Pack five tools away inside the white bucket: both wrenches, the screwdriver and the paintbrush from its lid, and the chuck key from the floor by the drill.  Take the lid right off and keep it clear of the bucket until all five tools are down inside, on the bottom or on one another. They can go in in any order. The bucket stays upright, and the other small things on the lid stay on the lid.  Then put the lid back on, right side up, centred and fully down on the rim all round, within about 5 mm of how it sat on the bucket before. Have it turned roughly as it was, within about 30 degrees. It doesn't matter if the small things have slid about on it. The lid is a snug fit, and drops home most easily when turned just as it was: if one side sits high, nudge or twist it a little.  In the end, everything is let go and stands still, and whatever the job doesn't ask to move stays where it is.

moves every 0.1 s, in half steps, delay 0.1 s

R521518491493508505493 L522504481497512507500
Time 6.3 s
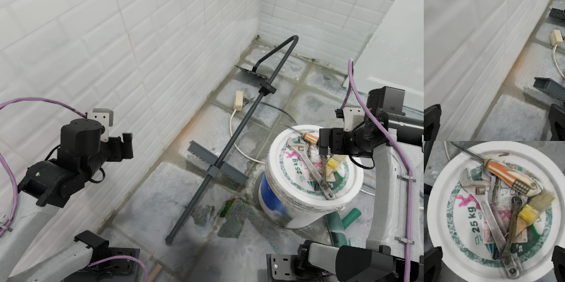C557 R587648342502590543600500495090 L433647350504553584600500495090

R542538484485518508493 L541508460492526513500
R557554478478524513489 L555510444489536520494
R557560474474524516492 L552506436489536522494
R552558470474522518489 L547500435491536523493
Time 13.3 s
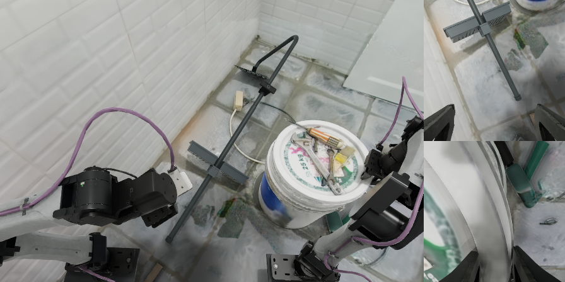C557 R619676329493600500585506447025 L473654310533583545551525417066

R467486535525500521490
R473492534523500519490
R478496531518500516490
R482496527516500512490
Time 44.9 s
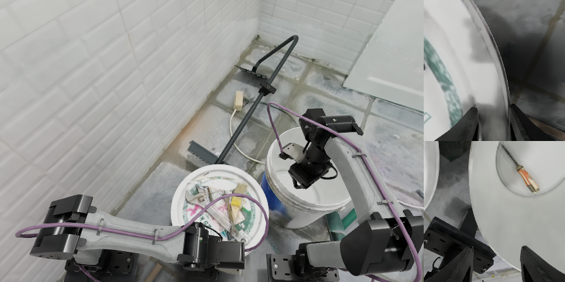C557 R565675324503600492582502557036 L502700279519598508481512402023

R417506486514536500500
R415506488514536502500
R415506488514536502500
R413508486515536504500
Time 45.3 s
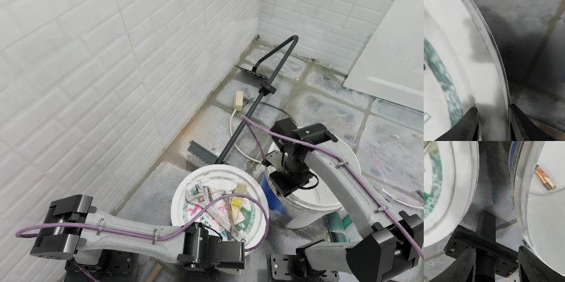C557 R553677320505600493586499550034 L502700279519598508481512402023

R413508486515536504500
R411510486515536504500
R409512489513536504495
R409514489513536504495
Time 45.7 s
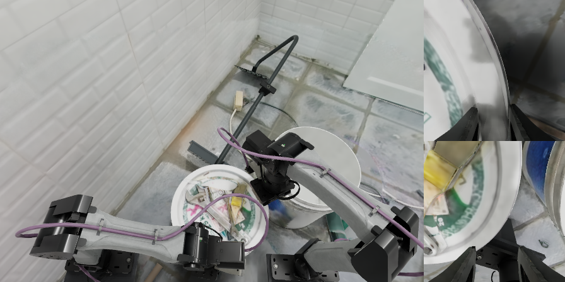C557 R539679314507600495591496541032 L502700279519598508481512402023

R435508499511530505500
R438502503513528506500
R438498505513526508500
R432496504513522508500
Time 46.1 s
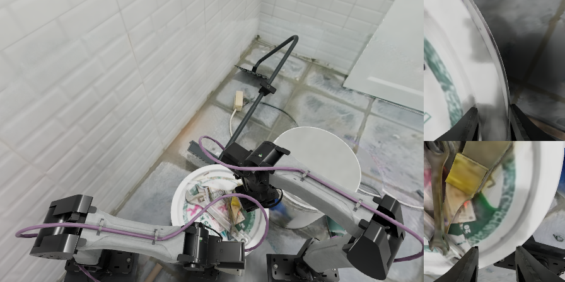C557 R532681311509599494594494533030 L502700279519598508481512402023

R445494508514518510500
R451492511514518510500
R455492510514516510500
R453492509512512510500
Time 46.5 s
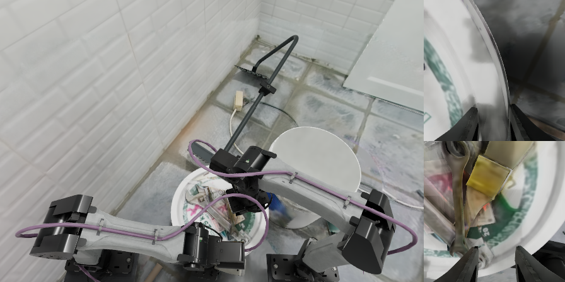C557 R525683308509599494596492526030 L502700279519598508481512402023

R455492510512512510500
R459490512512510510500
R459490510512510510500
R459490510512510510500
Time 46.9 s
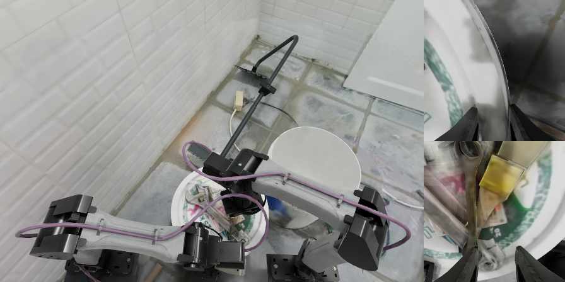C557 R522683308510599495597492524030 L502700279519598508481512402023

R459490510512510510500
R465490511512508510500
R470488514512506510500
R476488516510504511500
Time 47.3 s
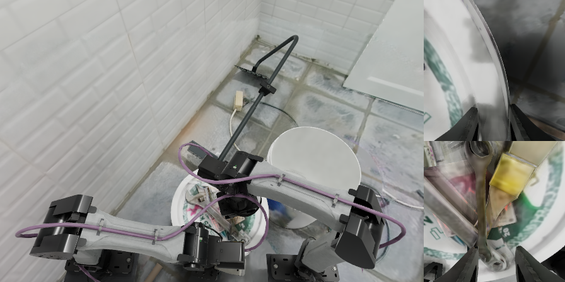C557 R520684307510599495597492522030 L502700279519598508481512402023

R476488516510504511500
R476488516510504511500
R476488516510504511500
R480490513509502509500
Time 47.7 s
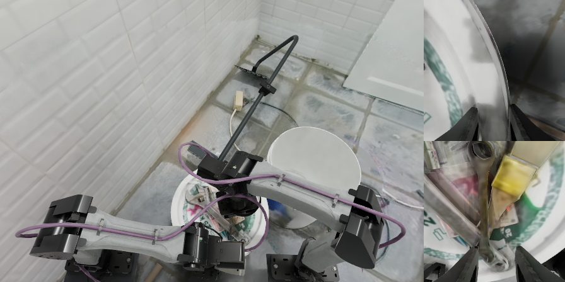C557 R519683308507600496598494520030 L502700279519598508481512402023

R487494508507502505500
R495496505
R498496502
hold
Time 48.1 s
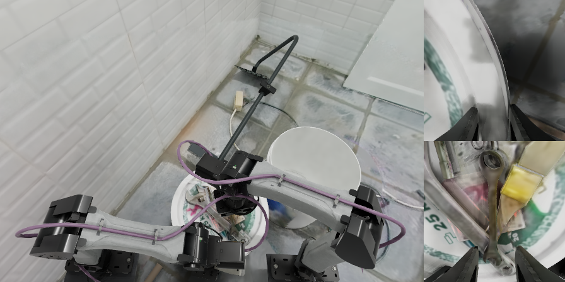C557 R517683309505600499598495519030 L502700279519598508481512402023

hold
hold
R502520498
R502538498
R501552496
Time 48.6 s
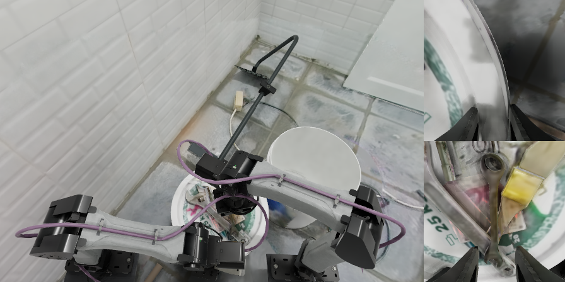C557 R516684309505600500598496519030 L502700279519598508481512402023

R505542495
R502536498
R502534498
R505538495
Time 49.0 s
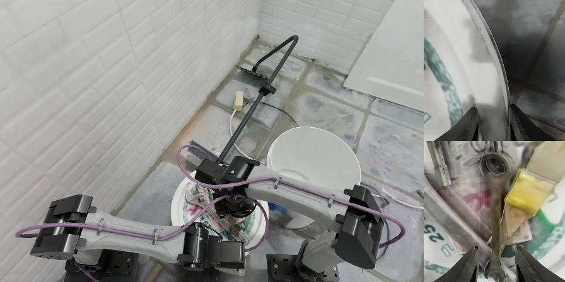C557 R516689309504600500598496519030 L502700279519598508481512402023

R505536495496500499500
R505532495
R505532495
R507534493
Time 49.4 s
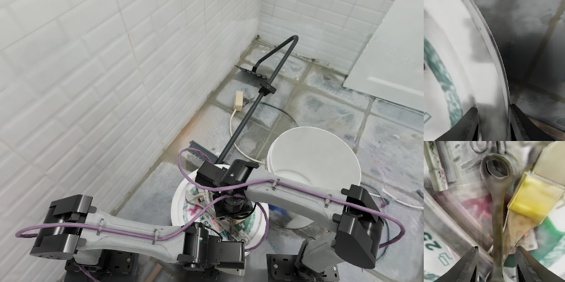C557 R516692309503600501598497519030 L502700279519598508481512402023

R509534493
R509530493495498497500
R509524493495498497500
R509520493495500497500
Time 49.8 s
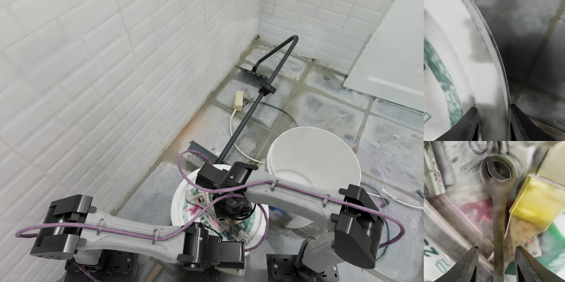C557 R516694309503600501598497519030 L502700279519598508481512402023

R509518493493500495500
R511518492493498495500
R511518490493498495500
R511516492495500495500
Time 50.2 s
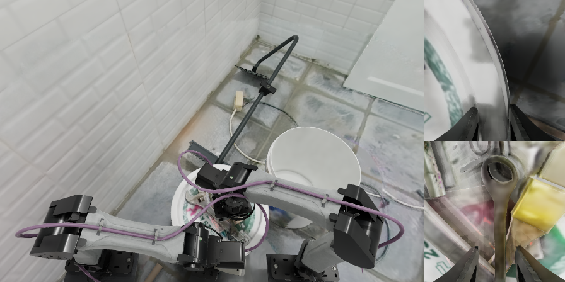C557 R516695309503600501598497519030 L502700279519598508481512402023

R505510493
R502504498
R502504498
R504502497
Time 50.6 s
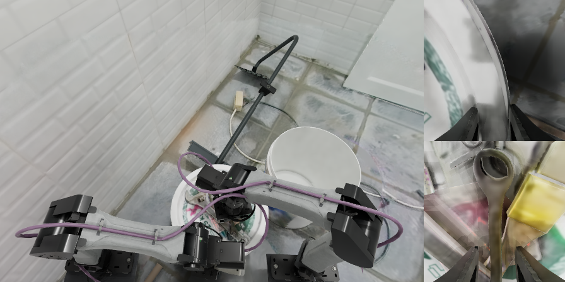C557 R517696308504600499598496519029 L501700279519598508481511402023

R503502495
R503502495
R504502497
R504502497
R504502497
R504502497
hold
L504500501
L504500501
R502500500500498500471 L504500501
R502500500500500500471 L504500501
R498498502500500502489 L504498501
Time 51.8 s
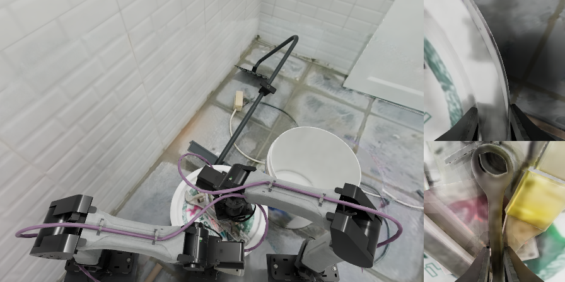C557 R517696308505600498598496519011 L501700279519598507481511402023

R498498502500500502490 L504498501
R498498502500498502490 L504498501
R498498500500498500490 L504498501
R498460500 L504498501
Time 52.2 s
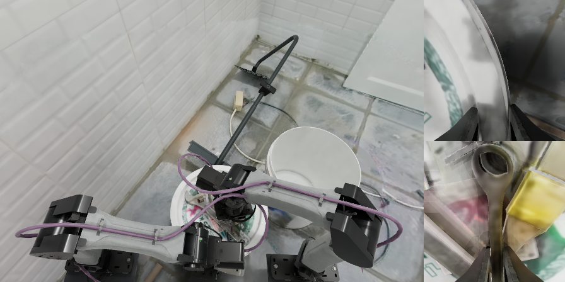C557 R517696308505600498598496520011 L501700279519598507481511402023

R498422500 L504498501
R496386503
R493368505
R502404500 L494502499
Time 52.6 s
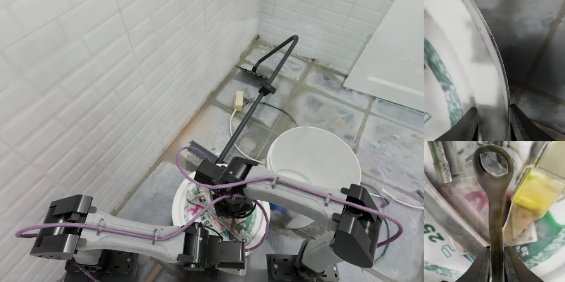C557 R515684309504600499598496520011 L503700280521597509481513403023

R511446492 L494502499
R515478490 L494502499
R507482495 L494502499
R500482500 L494502499
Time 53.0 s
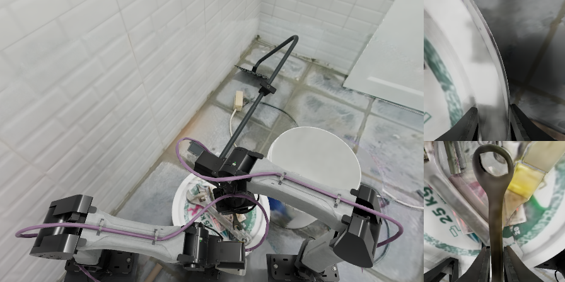C557 R517679308507600497598494520011 L502700280521597509481513403023

R496482503503502506490 L496500499
R495484505505500505490
R493484505505500507490
R494488503503500506490
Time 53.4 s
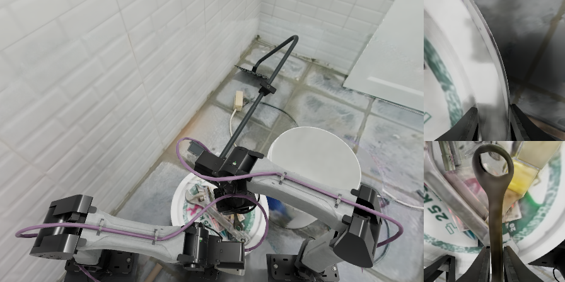C557 R517678308507600497598494520011 L502700280519598509481512403023

R498490502 L501500496
R498492500 L501500496
R500496500
hold
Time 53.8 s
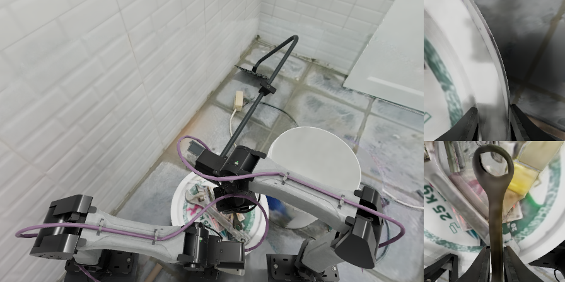C557 R517677308505600498598496520011 L502700280519598509481512403023

hold
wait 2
R525498517502490498490
R547496534503480495490
R569496545505472495490
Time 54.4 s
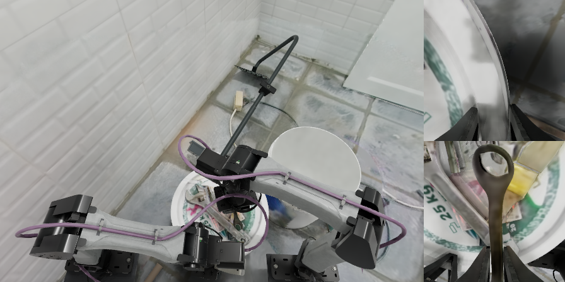C557 R518677309504600499598496522011 L502700280519598509481512403023

R581498547507466491490
R585504544506462487490
R583506547506458485490
R581508547506456485490
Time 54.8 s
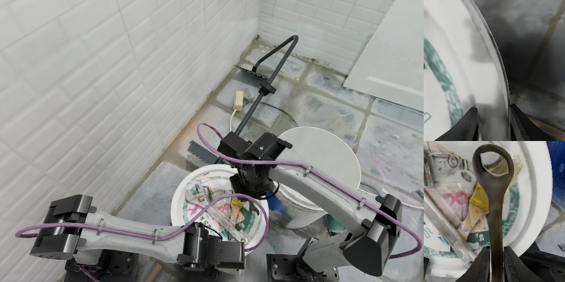C557 R529674318503600503594496532011 L502700279519598508481512403023

R583506547506456485490
R582506549508456485490
R580504551508456485490
R576506552508454487490
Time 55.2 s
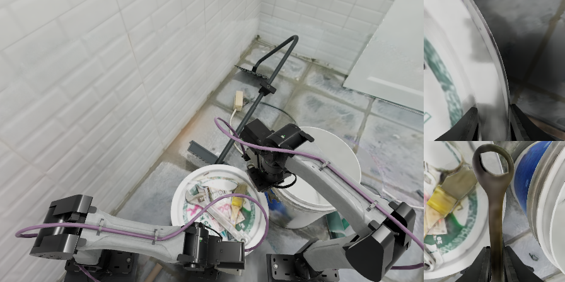C557 R543673326507599508587490549011 L502700279519598508481512403023

R574506554508454487490
R574506554508454489490
R573504556507454489490
R573504556507454489490
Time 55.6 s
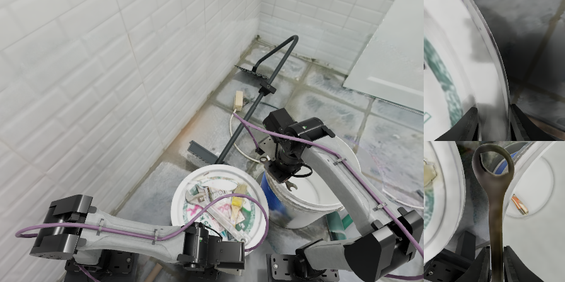C557 R554672333509599512578485561011 L502700279519598508481512403023

R571504559508454489490
R570502563508454489490
R568500567509454491490
R566500569509454491490
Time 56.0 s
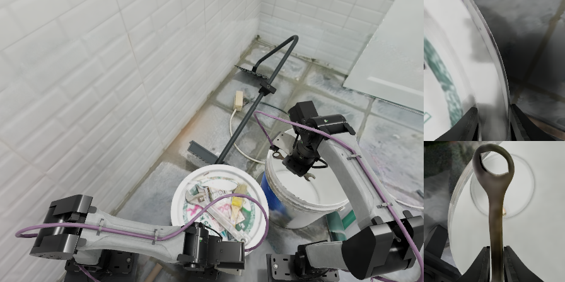C557 R567671339511598516566481573011 L502700279519598508481512403023

R565500574509454493490
R563500572509454493490
R561500574509454495490
R561504574509454495490
